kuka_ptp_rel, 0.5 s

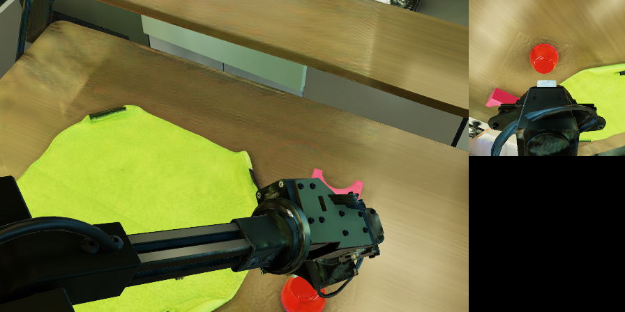R joints -36 23 11 23 55 84, 327 -166 75, 23 26 -94, -72 70 2, 24. Camera 38 -224 640, 53 24 -81, 41 -91 0

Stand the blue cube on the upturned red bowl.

PTP_REL {A1 -0.72, A2 1.07, A3 0.89, A4 0.05, A5 -2.16, A6 -0.64}
GRIP(0.0)
